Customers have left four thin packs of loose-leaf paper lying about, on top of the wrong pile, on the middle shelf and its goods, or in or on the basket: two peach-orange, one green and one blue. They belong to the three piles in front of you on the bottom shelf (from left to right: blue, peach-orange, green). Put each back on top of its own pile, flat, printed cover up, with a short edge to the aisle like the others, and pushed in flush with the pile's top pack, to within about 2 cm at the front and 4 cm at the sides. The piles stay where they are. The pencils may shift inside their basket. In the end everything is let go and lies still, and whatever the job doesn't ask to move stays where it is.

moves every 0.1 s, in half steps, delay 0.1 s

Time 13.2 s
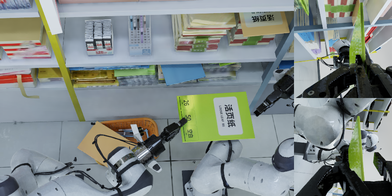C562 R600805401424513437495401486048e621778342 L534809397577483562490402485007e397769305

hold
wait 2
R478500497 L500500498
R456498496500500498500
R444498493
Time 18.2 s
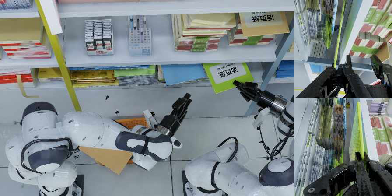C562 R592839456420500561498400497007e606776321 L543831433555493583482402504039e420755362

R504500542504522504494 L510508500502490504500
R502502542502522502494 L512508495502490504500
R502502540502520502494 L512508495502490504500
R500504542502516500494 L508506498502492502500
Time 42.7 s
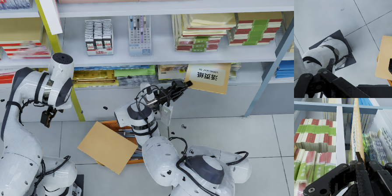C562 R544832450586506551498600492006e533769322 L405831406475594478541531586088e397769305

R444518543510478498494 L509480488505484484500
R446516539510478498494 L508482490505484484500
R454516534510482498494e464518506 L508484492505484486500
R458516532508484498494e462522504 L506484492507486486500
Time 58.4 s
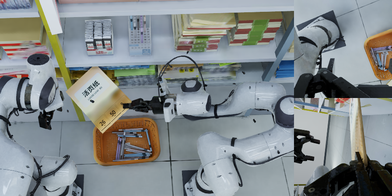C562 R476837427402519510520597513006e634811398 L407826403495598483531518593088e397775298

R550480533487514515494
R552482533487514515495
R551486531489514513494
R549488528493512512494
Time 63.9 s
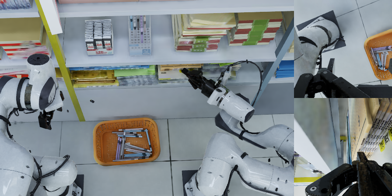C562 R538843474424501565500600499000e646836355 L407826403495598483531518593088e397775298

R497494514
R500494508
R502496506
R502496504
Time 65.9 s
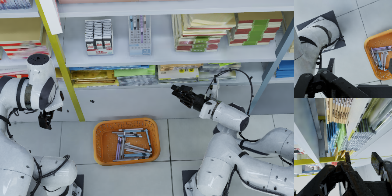C562 R526855454419518555514598490045e645823350 L407826403495598483531518593088e397775298

R496506490500498498538
R502500498500500500529
R500500496500500500520
R500500496500500500510
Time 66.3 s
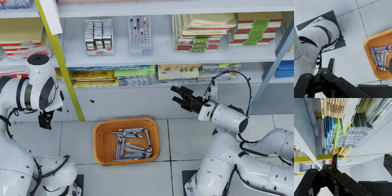C562 R525857452418519554515598489082e645822350 L407826403495598483531518593088e397775298

hold
hold
hold
hold
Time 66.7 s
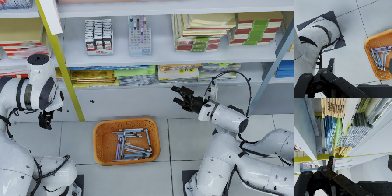C562 R525856452418519554515598489088e645822350 L407826403495598483531518593088e397775298

hold
hold
hold
hold
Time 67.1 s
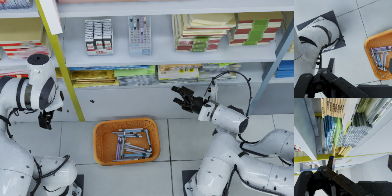C562 R525857451418519554515598489088e645822349 L407826403495598483531518593088e397775298

hold
hold
hold
hold
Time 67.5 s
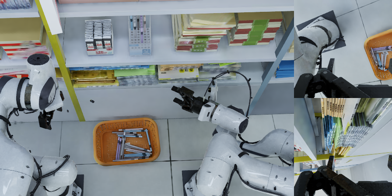C562 R525857451418519554515598489088e645822349 L407826403495598483531518593088e397775298

hold
hold
hold
hold
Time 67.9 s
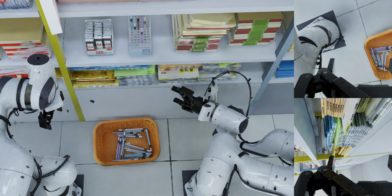C562 R525857451418519554515598489088e645822349 L407826403495598483531518593088e397775298

done
